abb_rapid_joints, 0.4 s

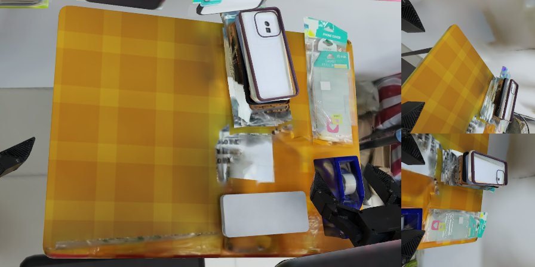R joints 85 -50 -25 -154 -47 9 -30, 252 -272 118, 77 8 -64, 10 -100 -1, 93. L joints 35 44 28 -136 23 37 -51, 344 247 139, 45 -65 -62, -82 -57 0, 98. Camera 154 194 903, 19 -27 -94, -6 -96 27
T_ROB_R: MoveAbsJ [84.7,-50.3,-24.8,-154.5,-47.5,9.5,-30.0], vmax, fine, tool0;
T_ROB_R: g_MoveTo 92.8;
T_ROB_L: MoveAbsJ [34.8,44.4,27.5,-136.3,22.9,37.0,-50.7], vmax, fine, tool0;
T_ROB_L: g_MoveTo 98.5;

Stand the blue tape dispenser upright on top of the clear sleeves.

T_ROB_R: MoveAbsJ [95.4,-44.4,-25.1,-151.3,-39.9,-0.2,-23.7], vmax, fine, tool0;
T_ROB_R: g_MoveTo 92.3;
T_ROB_L: g_MoveTo 98.3;
